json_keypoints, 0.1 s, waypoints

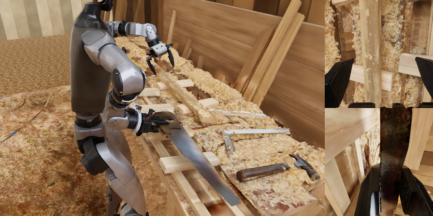R 173 -217 88, 93 7 -36, 36 1 93, 17. L 280 154 136, 32 -26 -91, -95 -9 -31, 80. Camera -47 -940 560, 25 85 -47, 96 -28 0
{"right": {"points": [61.2, -225.5, 130.3, 166.5, -217.0, 70.5, 179.6, -216.5, 104.9]}, "left": {"points": [242.1, 185.2, 245.5, 233.1, 149.9, 120.8, 327.6, 158.5, 151.4]}}

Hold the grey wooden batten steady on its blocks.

{"right": {"points": [60.8, -227.0, 111.5, 172.7, -222.3, 67.3, 178.5, -222.6, 86.5]}, "left": {"points": [243.8, 185.3, 248.3, 237.1, 149.7, 123.5, 331.3, 158.7, 155.9]}}
